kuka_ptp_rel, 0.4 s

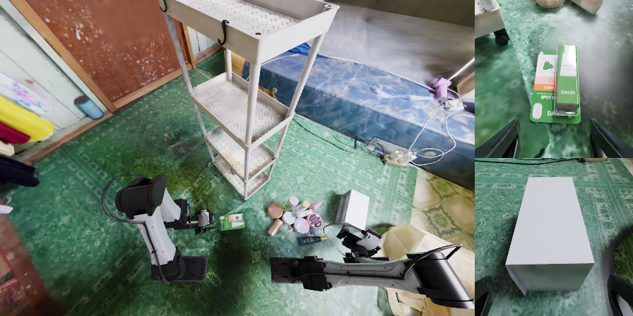R joints -86 138 30 68 -48 -33, 146 -558 118, 77 -46 -44, -50 -86 1, 98. L joints 11 128 21 17 52 90, 190 131 95, 15 -78 -61, -98 -19 0, 59. Camera 56 -4 927, 53 2 -85, 1 -100 -1

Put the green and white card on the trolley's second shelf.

R: GRIP(97.7)
L: PTP_REL {A1 -3.26, A2 3.21, A3 -0.98, A4 6.90, A5 -1.04, A6 -3.88}
L: GRIP(58.4)
